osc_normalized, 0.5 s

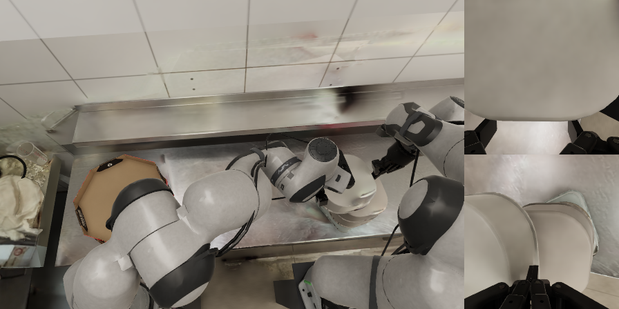R 333 -519 282, -19 28 -94, 6 -95 -30, 0. L 309 -307 260, 1 -20 -98, -99 -13 2, 85. Camera 28 1 1213, 42 -3 -91, -8 -100 -1

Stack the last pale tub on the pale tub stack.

[-0.072, -0.310, -0.050, 0.001, 0.000, -0.019, 1.00, -0.077, -0.307, -0.060, -0.002, 0.002, -0.015, -0.93]
